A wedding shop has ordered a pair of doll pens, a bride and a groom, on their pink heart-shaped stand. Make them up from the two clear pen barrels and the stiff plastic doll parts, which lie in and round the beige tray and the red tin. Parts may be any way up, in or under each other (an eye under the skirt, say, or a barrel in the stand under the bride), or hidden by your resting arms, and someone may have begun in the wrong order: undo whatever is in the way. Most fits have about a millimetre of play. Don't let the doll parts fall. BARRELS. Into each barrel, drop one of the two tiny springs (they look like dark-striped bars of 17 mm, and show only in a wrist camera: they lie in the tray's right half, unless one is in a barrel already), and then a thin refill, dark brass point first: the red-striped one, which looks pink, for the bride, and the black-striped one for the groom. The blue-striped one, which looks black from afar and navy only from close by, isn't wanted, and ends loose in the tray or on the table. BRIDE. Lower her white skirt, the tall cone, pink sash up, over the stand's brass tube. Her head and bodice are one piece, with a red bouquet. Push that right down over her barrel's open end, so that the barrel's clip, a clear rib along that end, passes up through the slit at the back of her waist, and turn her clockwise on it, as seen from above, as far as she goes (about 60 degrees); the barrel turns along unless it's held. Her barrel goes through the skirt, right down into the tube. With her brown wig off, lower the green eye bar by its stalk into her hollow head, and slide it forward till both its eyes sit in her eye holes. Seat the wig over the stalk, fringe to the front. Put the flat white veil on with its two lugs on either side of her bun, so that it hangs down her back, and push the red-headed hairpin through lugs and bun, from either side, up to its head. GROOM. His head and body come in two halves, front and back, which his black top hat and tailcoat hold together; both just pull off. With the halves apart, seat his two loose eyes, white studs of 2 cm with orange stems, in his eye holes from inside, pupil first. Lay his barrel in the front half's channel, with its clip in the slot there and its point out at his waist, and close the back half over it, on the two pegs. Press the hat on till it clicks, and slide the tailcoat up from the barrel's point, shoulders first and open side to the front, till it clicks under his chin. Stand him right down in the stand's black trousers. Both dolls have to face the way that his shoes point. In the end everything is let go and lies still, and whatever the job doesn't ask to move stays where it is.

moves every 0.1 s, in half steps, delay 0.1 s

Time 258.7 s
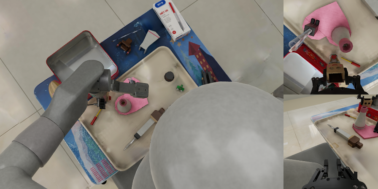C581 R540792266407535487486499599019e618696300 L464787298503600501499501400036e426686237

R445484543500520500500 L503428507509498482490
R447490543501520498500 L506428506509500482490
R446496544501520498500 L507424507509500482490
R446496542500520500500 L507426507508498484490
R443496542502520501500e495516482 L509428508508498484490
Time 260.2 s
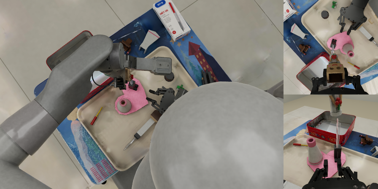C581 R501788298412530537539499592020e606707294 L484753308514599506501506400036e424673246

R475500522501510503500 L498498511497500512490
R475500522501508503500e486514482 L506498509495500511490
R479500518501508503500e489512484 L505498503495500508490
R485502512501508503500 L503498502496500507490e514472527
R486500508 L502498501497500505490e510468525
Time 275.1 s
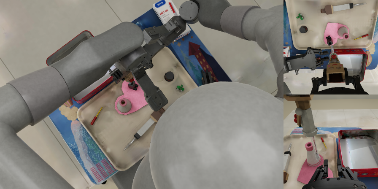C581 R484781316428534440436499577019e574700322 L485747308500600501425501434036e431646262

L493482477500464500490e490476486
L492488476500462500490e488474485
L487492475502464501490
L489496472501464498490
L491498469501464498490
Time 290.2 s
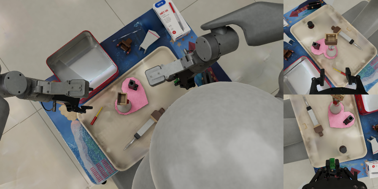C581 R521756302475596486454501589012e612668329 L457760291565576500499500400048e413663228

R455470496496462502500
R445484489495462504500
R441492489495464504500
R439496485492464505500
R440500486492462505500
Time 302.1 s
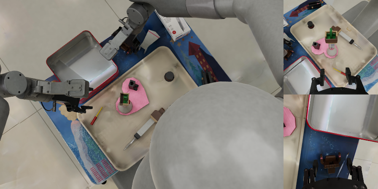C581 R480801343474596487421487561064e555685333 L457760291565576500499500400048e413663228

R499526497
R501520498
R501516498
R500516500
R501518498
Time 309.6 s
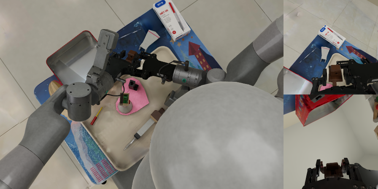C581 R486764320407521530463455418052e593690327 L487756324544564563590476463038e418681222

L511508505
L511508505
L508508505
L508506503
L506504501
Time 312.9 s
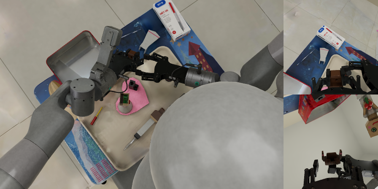C581 R495761317407520530464455418062e602687325 L490759326545564562589475461023e420683225

R515498495e528500482
R514500497
R507500497
hold
hold
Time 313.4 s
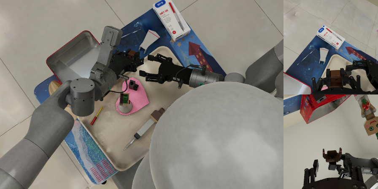C581 R498761316407521530463455418062e606687323 L490759326545564562589475461023e420683224

hold
R501500494487496501500 L498472492503498502500
R505500489475494503500 L497442486506494501500
R507500493479496503500 L497438489506494501500
R507500488473494505500 L494462472516490505500
R510504485466492505500 L490480451525482509500
R510500488465492507500e524488492 L494500430525480506500
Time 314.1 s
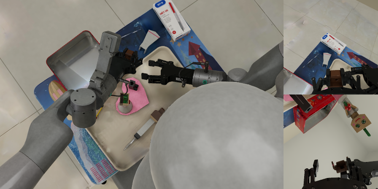C581 R499761313405523520470437429062e608684323 L488748322537558572593483466023e417681216

R510500488464492505500e522490490 L497504430523480505500
R515502488462492504500 L494508430522478507500e517524428
R512502489464492505500 L497508430523480505500e523526434
R512502489465492504500 L494508430523480505500
R511504486464492501500 L494510430522478507500
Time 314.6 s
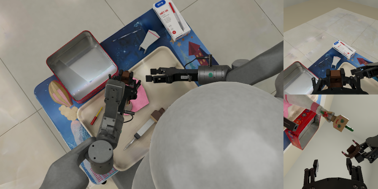C581 R502761308402522504479414453062e612682322 L485747307518539590598497482023e420686199

R511502486463494498500 L496530439520480506500
R510500488464496497500 L496552446517484503500
R510500488463494496500 L499538468506492501500
R511500486463494496500 L504518486
R512500489465496495500 L501502498
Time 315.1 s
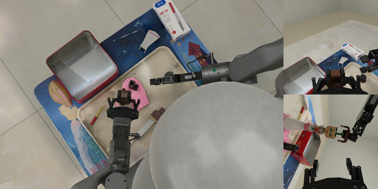C581 R505761303403523489479403485062e613680322 L483752295504525597600503495023e426692194

R511502486464494494500
R511502483464494494500
R510502485464494494500
R507502481463494491500
R500502481464496489500
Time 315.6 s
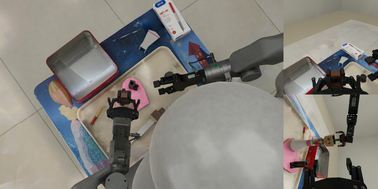C581 R508761298405522476473405518062e613679323 L483753295504525597600503495023e426692194

R498502477464494489500
R498502477464494489500e498508496
R494502487466496486500e497508498
R492502495465496485500
R487502506465494485500
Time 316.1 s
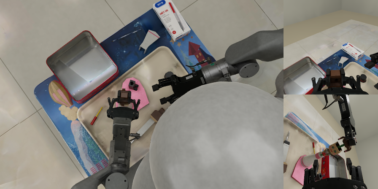C581 R508762293409523465462420547062e611680324 L483753295504525597600502495023e426692194

R483504515467496484500
R482504517468496483500
R483504515467494482500
R483502520469494481500
R483504520471496479500
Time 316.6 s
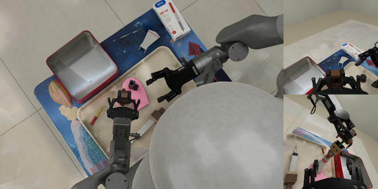C581 R504763296415524454448447567062e605681327 L483753295504525597600502495023e426692194

R483504520472498478500
R484504518475496475500
R489502510488496485500
R489502510490498486500e493500503
R492504509484500480500e491502504
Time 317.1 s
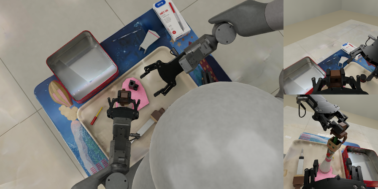C581 R501764300421529446439473575062e599679331 L483753295504525597600502495023e426692194

R487500513486500484500
R491502506494498491500
R494502506494498491500
R494502506487498487500
R491502511488500485500
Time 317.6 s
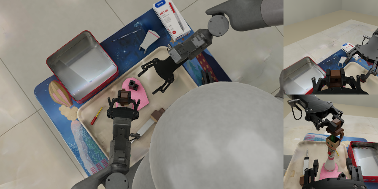C581 R499764302425533443437489577062e597679333 L483753295504525597600502495023e426692194

R489504510488500485500
R494502506494498491500
hold
hold
hold
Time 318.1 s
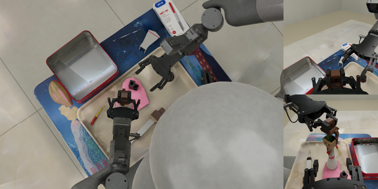C581 R498765304428535440436499577062e594679334 L483753295504525597600502495023e426692194

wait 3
L500504500502498501500
L498508499
L498508499
L497506501
L500506500
L498506499
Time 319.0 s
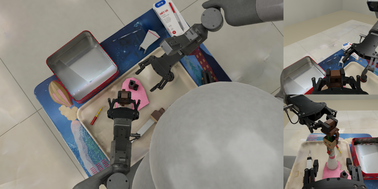C581 R498765303428535440436499577062e594679334 L483754295503525597600503496023e427693194

L497506501
L497506501
L500506500
L500506500
hold
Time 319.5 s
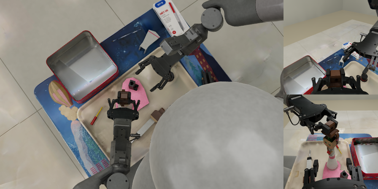C581 R498765303428535440436499577062e594679334 L483755295503525597600503496023e427694194

hold
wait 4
L502504501
L502510501
L503514499
L501514498
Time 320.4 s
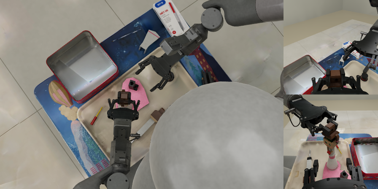C581 R498765303428535440436499577062e594679334 L483757295503525597600503496023e428694195

L500508500
L500508500
L502510501
L502508501
L500508500
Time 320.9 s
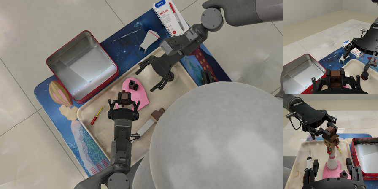C581 R498765303428535440436499577062e594679334 L483759295503525597600503496023e428696195

L498510499
L501508498
hold
hold
hold
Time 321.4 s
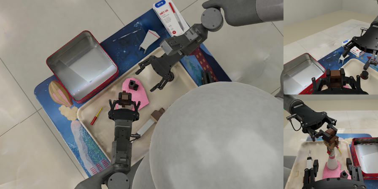C581 R498765303428535440436499577062e594679334 L483761295503525597600503496023e429696196

hold
L498502499501500503514
L498502499501500503512
L497500501500500500509
hold
hold
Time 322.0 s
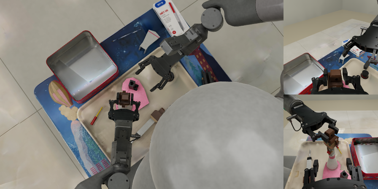C581 R498765303428535440436499577062e594679334 L483761295503525597600503496034e429696195

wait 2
L499484490
L501468479
L500462474
L497462475
L497480486
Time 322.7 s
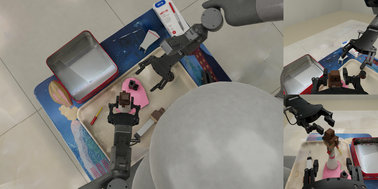C581 R498765303428535440436499577062e594679334 L483755291504524597600504495035e427693192

L498494496
hold
hold
hold
hold
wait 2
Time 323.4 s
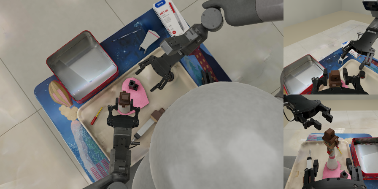C581 R498765303428535440436499577062e594678334 L483753289504524597600503495035e426690190

R501516522511496490494 L478484498485500505500
R500534545523492479494 L454470497469502511500
R494536558528492478489 L442468502468506513500
R494534558528490478489 L436476505469506511500
R496536556528490478489 L436494505469508511500
R494534558528490478489 L440502505469508511500
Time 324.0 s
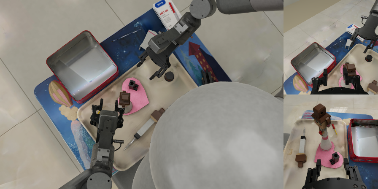C581 R499774315442560445430497571049e589675337 L471751288503551586599511490035e419676186

R496536556527490476489 L455520505469508511500
R494536558528490478489 L468532506469510509500
R496536556528490478493e461500506 L482552505467512508500
R497536554527490476500e457504504 L487560509470512507500
R492534554527492476500 L493564507468512506500e500536545
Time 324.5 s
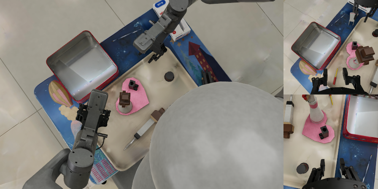C581 R499785330463583459423496563033e579673340 L462761286504576565596514477035e416672189

R494534555528490478500 L491566506468512506500e503538549
R497536554527490476500 L497568505466512505500
R497538554528490475500 L495568504465512507500
R495522530516494486500 L495564508468512506500
R496504507 L494566506466512505500
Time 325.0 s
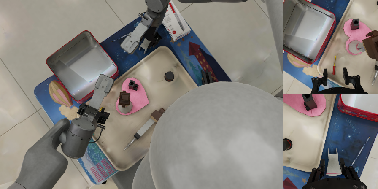C581 R498794344484597479417499556033e565674340 L460779286504593537592511462035e417680204

L498540503480506502500
L497532505485504502500
L498544496479506503500
L499542502479508503500
L502524501487504501500
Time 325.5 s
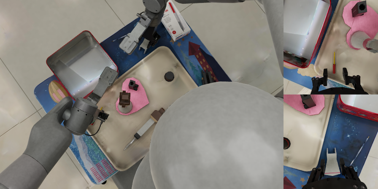C581 R498794344485597480417499556033e564674339 L458791286503599517589505454035e419685218

L500518504490502501500
L498522499487504501500
L500522500490504501500
L500518500493502500500
L500514500493502500500e505490534
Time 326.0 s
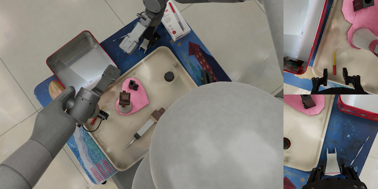C581 R498794344485597479417499556033e564674339 L458796286501600507587503451035e422686227

L502512501493502500500e503486537
L495510504493504503500
L497512501494502501500
L500512500494502501500
L503506499
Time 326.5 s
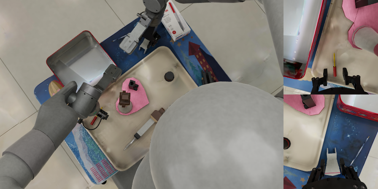C581 R498794344485597479417499556033e564674339 L457799286500600502586501449035e423685233

L504502500e500494512
Le499492509
L498500503
hold
hold
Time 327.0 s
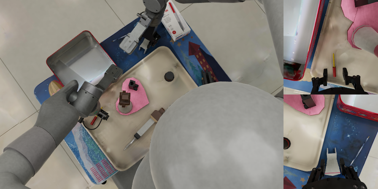C581 R498794344485597479417499556033e564675339 L458800285500600500586501449035e424684235

hold
R498512499
R499522497
R498528492
R498530492
R495528492
R498526492
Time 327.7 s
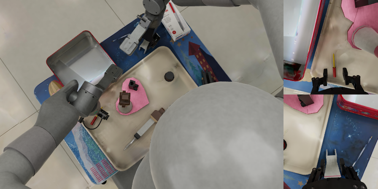C581 R498799344485597480417499556033e561678338 L458800286500600500586500449035e424684235

R497518493
R499516494
R497516493
R497518493
R497516493
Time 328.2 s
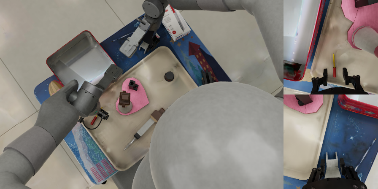C581 R498803344485597480417499556033e559681336 L458800286500600500586500449035e424684235

R499512494
R499510494
R498506496
R498504496
R498502496500498500495
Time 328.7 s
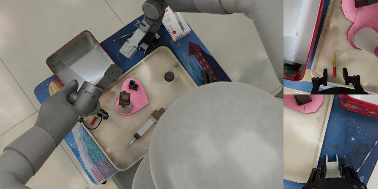C581 R498805344485597480417499556033e558682335 L458800286500600500586500449035e424684235

R499502494500498500495
R499502494500498500490
R499502494500498500490
R498502496500500500490
R499502497500500500490
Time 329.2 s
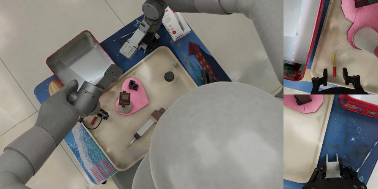C581 R498806344485597480417499556025e558682335 L458800286500600500586500449035e424684235

R499502497500500500495
R499502497500500500495
R499468497500500500495
R501434498500500500505
R511412490
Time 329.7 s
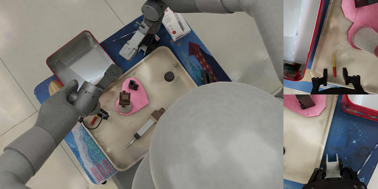C581 R498802342486597479417500555025e560680336 L458800286500600500586500449035e424684235

R521410471
R530444453
R533476447
R540494440
R526496462e535506496
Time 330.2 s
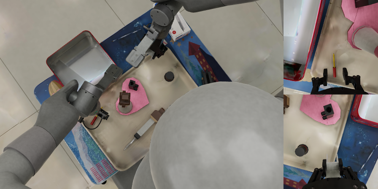C581 R504789331485597480417499556025e573670341 L458800286500600500586500449035e424684235

R528498463e535508493
R532498449
R538498439
R527498460
R527500460
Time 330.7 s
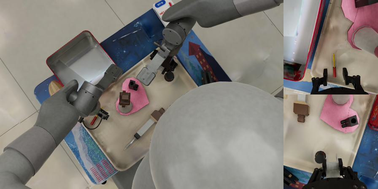C581 R512789318485597479417499555025e581671341 L458800286500600500586500449035e424684235

R532500452
R542500437
R528498459
R527504460e525512490
R532510452e528518485
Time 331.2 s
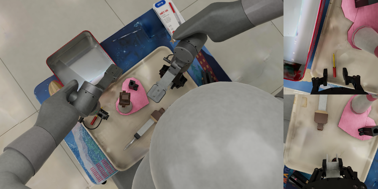C581 R519789306485597480417499555025e587671339 L458800286500600500586500449035e424684235

R540510436
R524506461
R515526483
R507542497
R509544494
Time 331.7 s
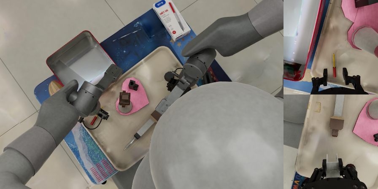C581 R525793297485597480417499556025e590676337 L458800286500600500586500449035e424684235

R506534494
R505528496
R504522498
R503516499
R499512502
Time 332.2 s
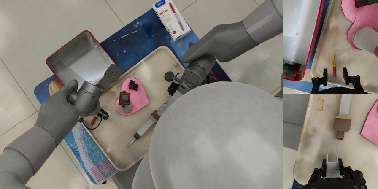C581 R526801295485597479417499556025e588680335 L458800286500600500586500449035e424684235

R499514502
R500510504
R500510504
R500514504
R499512502
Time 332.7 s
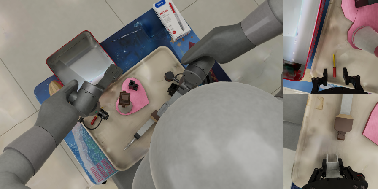C581 R526804295485597479417499556025e587682334 L458800286500600500586500449035e424684235

R501504503
hold
R500500504
R500500504
R500500504
R500500504
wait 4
R499500502500500500514
R500500500498500499513
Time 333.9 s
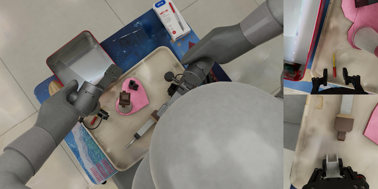C581 R526805295485597479417499556027e586682334 L458800286500600500586500449035e424684235

R500500500498500499509
hold
hold
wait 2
R500476500
R502452504
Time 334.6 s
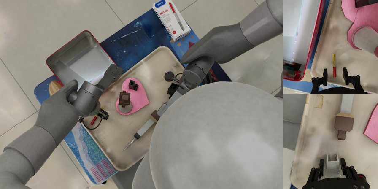C581 R526804295486597479417500556037e587682334 L458800286500600500586500449035e424684235

R504444509
R504444509
R503466507
R502490504
hold
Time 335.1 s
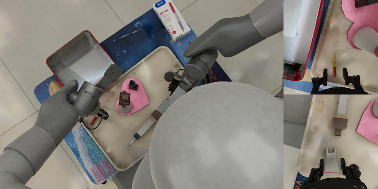C581 R526793296485597479417500556037e591675336 L458800286500600500586500449035e424685235

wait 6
R489480507491504511500 L500530500500498500495
R476460516483508520500 L501560498500498500495
R479466522488508516500 L505552489497500498490
R475464522486508519500 L504522490497500498490
R467452522478510524500 L502506497498500499490
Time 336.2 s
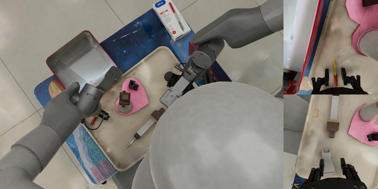C581 R523787298474592470419496559037e597671336 L457808286500600500586501450026e427688237

R467448534480512525500 L504502498500500500490
R467446534479512527500 L505502496501500498492
R468446532477512526500 L502502497499500497495
R468448532477512526500 Le499494509
R468448529477510526500
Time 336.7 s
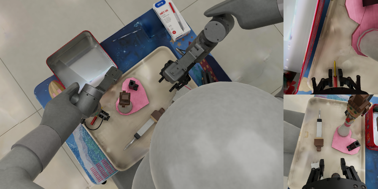C581 R514773304450574455427492568037e605667334 L458808285501600500586500450013e427688237

R470450529475508525500
R469448530475508525500e503516492
R468450529475508525500e497520493
R465448525473508524500
R468450525473506524500
